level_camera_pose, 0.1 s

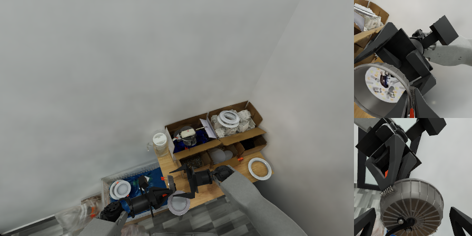R -11 749 182, -98 2 -19, -19 -26 95, 87. L -26 727 147, 92 10 38, 37 -57 -74, 8. Base. Camera 998, 0 83 56, 100 0 0
R497687295402502481481474595087 L493682287592510538537443426008 B500500500

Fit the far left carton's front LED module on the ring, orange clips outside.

R496687295402502481481473594086 L493682287592510538537443426000
